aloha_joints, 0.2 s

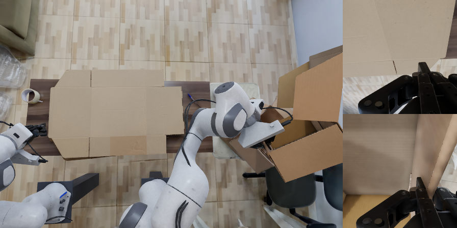R joints -61 -14 27 -114 -56 92 -42, 268 -735 523, -59 -66 -46, -42 74 -53, 10. L joints -9 -50 -3 -164 -6 140 -2, 384 226 326, 43 -11 -89, 13 99 -6, 0. Camera 293 -276 1250, 15 -10 -98, -2 -99 10
[-0.153, -0.880, -0.048, -2.865, -0.107, 2.451, -0.034, 0.00, -1.071, -0.238, 0.478, -1.994, -0.975, 1.603, -0.729, 0.12]

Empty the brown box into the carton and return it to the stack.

[-0.153, -0.880, -0.048, -2.865, -0.107, 2.451, -0.034, 0.00, -1.106, -0.073, 0.496, -1.874, -1.140, 1.501, -0.686, 0.00]
